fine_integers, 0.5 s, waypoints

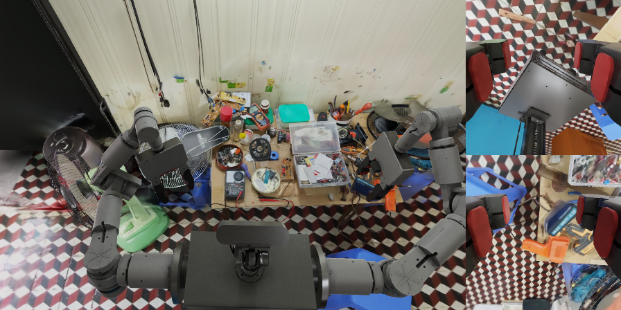R 421 -531 200, 1 0 -100, 99 12 1, 106. L 377 304 173, -16 -10 -98, 51 -86 0, 106. Camera -133 34 1333, 52 2 -85, 3 -100 -1
42144,-53084,20028,20724,23494,77,10600,37730,30393,17333,29678,8087,-2742,10600

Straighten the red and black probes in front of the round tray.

39745,-53155,21228,20809,23438,-68,10599,37704,30438,17300,29641,8055,-2752,10599
